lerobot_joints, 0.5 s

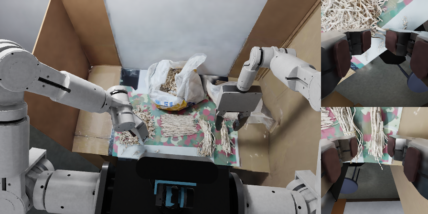R joints 39 99 87 83 8 60 -3, 359 -271 132, -23 -4 -97, 1 -100 4, 69. L joints 140 -96 -127 -113 -136 27 -31, 281 143 109, -3 -8 -100, -65 -76 8, 32. Camera -27 34 1266, 38 1 -93, 8 -100 2
{"right_j1.pos": 38.6, "right_j2.pos": 99.0, "right_j3.pos": 86.9, "right_j4.pos": 82.9, "right_j5.pos": 7.6, "right_j6.pos": 59.5, "right_j7.pos": -3.0, "right_grip.pos": 68, "left_j1.pos": 140.1, "left_j2.pos": -95.9, "left_j3.pos": -127.1, "left_j4.pos": -113.3, "left_j5.pos": -135.9, "left_j6.pos": 27.4, "left_j7.pos": -31.4, "left_grip.pos": 31}

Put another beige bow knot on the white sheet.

{"right_j1.pos": 38.6, "right_j2.pos": 99.0, "right_j3.pos": 86.9, "right_j4.pos": 82.9, "right_j5.pos": 7.6, "right_j6.pos": 59.5, "right_j7.pos": -3.0, "right_grip.pos": 68, "left_j1.pos": 155.2, "left_j2.pos": -91.2, "left_j3.pos": -137.7, "left_j4.pos": -107.5, "left_j5.pos": -126.4, "left_j6.pos": 32.0, "left_j7.pos": -7.1, "left_grip.pos": 30}
